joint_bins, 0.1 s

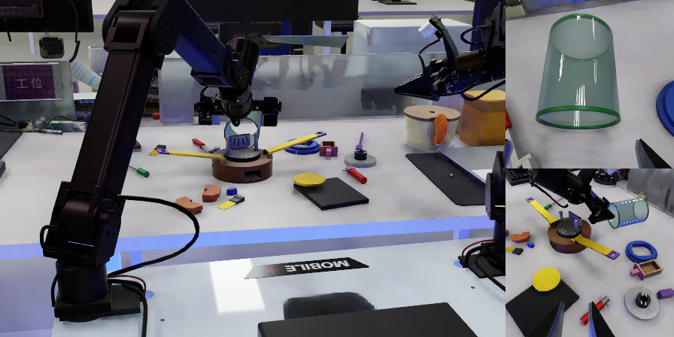R joints -23 63 44 -35 -66 -53, 279 -242 188, 54 76 -36, 81 -58 -1, 18. L joints -35 123 92 -3 -17 -10, 518 4 72, 77 -21 -61, -26 -97 1, 86. Camera -726 238 437, 92 -19 -35, -20 -98 1

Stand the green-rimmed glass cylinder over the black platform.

128 128 128 128 128 128 56 129 132 132 129 129 129 255
